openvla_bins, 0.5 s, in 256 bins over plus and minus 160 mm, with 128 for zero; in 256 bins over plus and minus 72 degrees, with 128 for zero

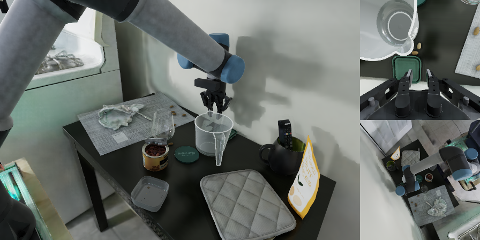R 143 -26 840, 4 88 48, -75 -29 59, 29. Camera 503, 5 -84 -54

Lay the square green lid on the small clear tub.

128 128 128 128 128 128 88
